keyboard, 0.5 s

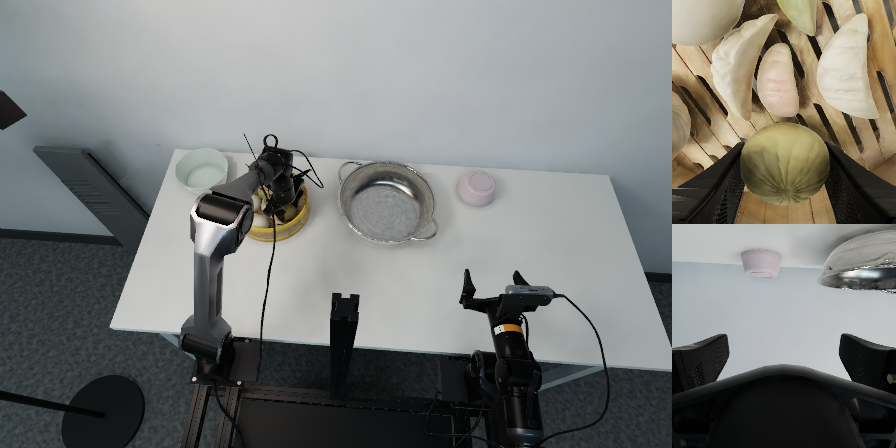R 352 794 346, 6 25 97, -100 5 5, 99. L -128 935 606, 1 100 0, 62 0 79, 49. Camera 981, 1 86 52, 100 -1 0

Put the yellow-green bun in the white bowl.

L> d1 r48 w1 i4 l1 x11
